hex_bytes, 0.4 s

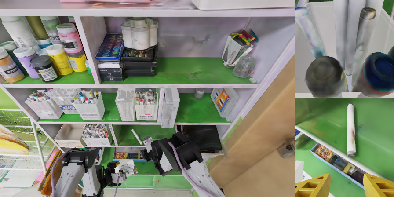R -12 821 408, -48 58 66, 83 5 56, 37. L -175 904 307, 50 56 66, 25 63 -73, 76. Camera 605, 0 68 73, 100 0 0

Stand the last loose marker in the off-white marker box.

8AE80A91580980D7FB9998088087FD7FE7FF7F3A30
